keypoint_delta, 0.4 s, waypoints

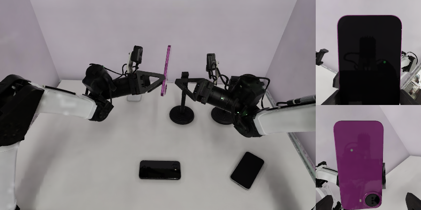R 72 369 516, -92 -19 35, 18 59 79, 93. L 15 357 522, 97 -26 0, -15 -58 -80, 71. Camera 676, 0 67 75, 100 -1 0

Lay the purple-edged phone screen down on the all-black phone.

R498479501509477502507479513 L500500500503513516497487484
